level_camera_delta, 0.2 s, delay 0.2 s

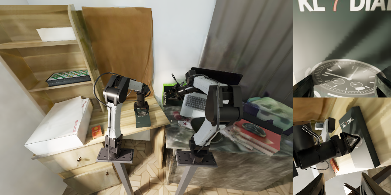R 140 429 627, -74 58 34, 52 82 -26, 41. L -58 605 653, -1 100 2, 99 0 13, 69. Camera 652, -2 57 82, 100 3 0

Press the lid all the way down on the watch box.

R500498501501500500501 L502490499498500499501
